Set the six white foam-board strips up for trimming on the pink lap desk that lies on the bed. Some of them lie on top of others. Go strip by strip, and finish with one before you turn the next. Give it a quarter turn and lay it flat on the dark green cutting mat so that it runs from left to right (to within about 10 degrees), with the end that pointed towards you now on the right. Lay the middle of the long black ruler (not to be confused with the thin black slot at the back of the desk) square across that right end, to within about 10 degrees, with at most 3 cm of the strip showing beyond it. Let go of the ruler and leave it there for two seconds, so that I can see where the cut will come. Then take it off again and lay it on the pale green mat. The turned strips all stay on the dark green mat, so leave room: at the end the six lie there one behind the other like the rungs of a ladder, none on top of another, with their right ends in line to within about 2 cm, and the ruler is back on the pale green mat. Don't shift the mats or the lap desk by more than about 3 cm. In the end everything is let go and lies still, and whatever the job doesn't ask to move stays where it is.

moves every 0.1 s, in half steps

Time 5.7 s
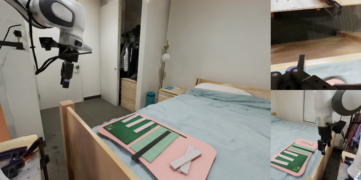C515 R425536377487597482442507581088e379436287

R504500501500500500467
R509500504500500500467
R533500514502498499471
R554500523503498497480
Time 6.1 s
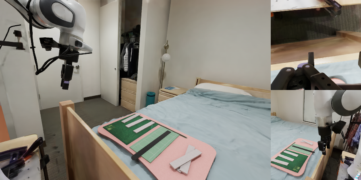C515 R425536377487598482442507581061e380435288

R591500540505494497490
R619498551505492497500
R638512560505490497500
R646526566506490498500
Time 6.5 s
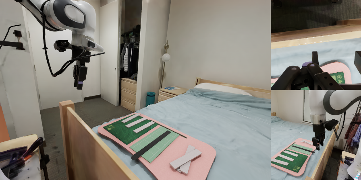C515 R440537382490599486440506580055e386433295

R649546570506490498500
R649558570506490498500
R649572570505490497500
R649580570505490497500
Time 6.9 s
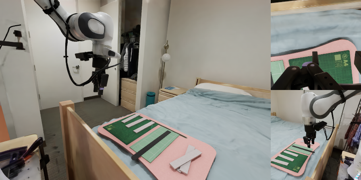C515 R460545391493599490438504578055e400431309

R648590572505488497500
R650596572505488497500
R650604572505488497500
R652610573507488496500
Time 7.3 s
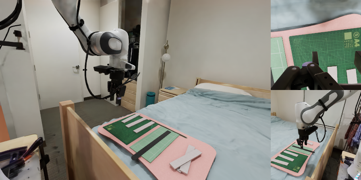C515 R480559399495600493435502576055e418434323

R654620572507488496500
R654626572507490496500
R654630572507490496500
R652632573507490496500
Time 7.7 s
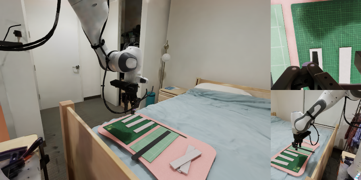C515 R497575407497600496433501574055e435443334

R637620564507490494500
R621606558505490495500
R591572544505492495500
R565544534503492495500
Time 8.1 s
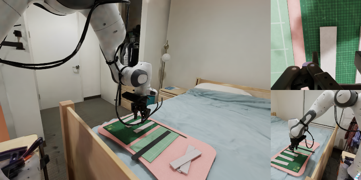C515 R513593414498600499431499572055e449458344

R544516523503494495500
R531500516501494496500
R523492510501494496500
R520492507501496496500
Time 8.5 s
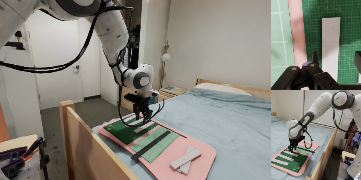C515 R516595416499600500430499572055e452461345

R516494504
R515496502
R513498503
R511500501
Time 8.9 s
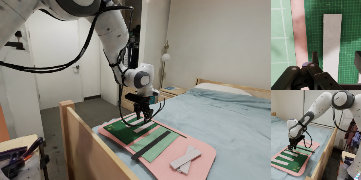C515 R517594416500600500429500571055e452461345

R506502500
R504502499
hold
hold
